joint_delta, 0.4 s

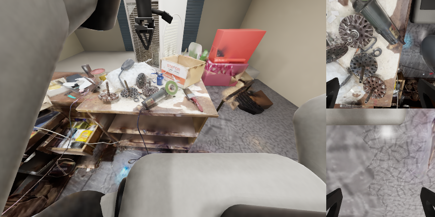R joints -34 73 -108 -115 -4 37 -3, 121 -261 -210, -1 0 -100, 100 0 -1, 89. L joints -115 7 -97 -25 38 8 -99, 578 130 361, 0 0 -100, -100 0 0, 89. Torso joints 552. Base. Camera 64 59 459, 70 0 -72, 0 -100 0

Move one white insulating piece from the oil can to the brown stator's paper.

B520495498
